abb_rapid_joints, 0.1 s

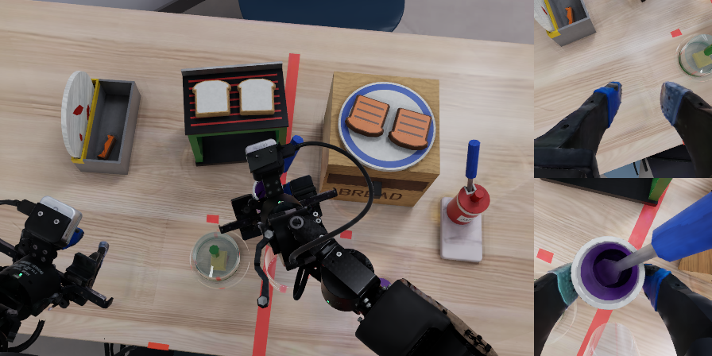R joints 27 12 -61 75 32 -27 -46, 322 21 87, 50 23 -83, 43 -90 2, 45. L joints 11 -99 55 121 -76 16 -16, 201 237 179, 65 -23 -73, -35 -94 0, 31. Camera 54 -10 899, 34 4 -94, 12 -99 0
T_ROB_R: MoveAbsJ [27.1,12.1,-60.5,75.1,31.8,-26.8,-45.7], vmax, fine, tool0;
T_ROB_R: g_MoveTo 44.8;
T_ROB_L: MoveAbsJ [10.5,-98.8,54.7,121.3,-75.7,15.6,-16.0], vmax, fine, tool0;
T_ROB_L: g_MoveTo 31.4;

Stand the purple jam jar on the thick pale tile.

T_ROB_R: MoveAbsJ [24.8,18.5,-59.3,84.4,32.0,-28.8,-47.4], vmax, fine, tool0;
T_ROB_R: g_MoveTo 0.0;
T_ROB_L: g_MoveTo 31.9;
